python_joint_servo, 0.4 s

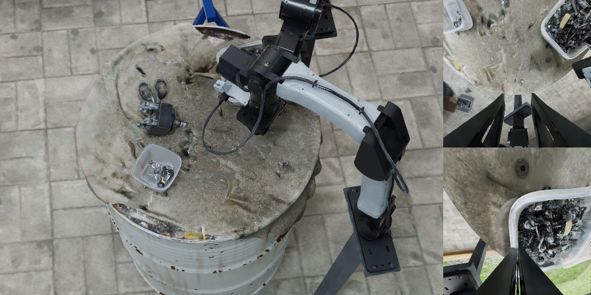R joints 61 81 47 -51 10 -31, 140 -118 50, 19 -1 -98, 98 3 19, 2. L joints -44 100 98 -87 0 0, 227 89 188, 2 -1 -100, -70 -72 0, 43. Camera 409 686 1533, -6 -38 -92, -99 16 0
right.servo_j([1.064, 1.421, 0.817, -0.884, 0.171, -0.549])
right.gripper.move(0.002)
left.servo_j([-0.776, 1.739, 1.705, -1.512, -0.002, -0.004])
left.gripper.move(0.043)

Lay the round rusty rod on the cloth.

right.servo_j([1.062, 1.376, 0.939, -1.046, 0.159, -0.552])
right.gripper.move(0.000)
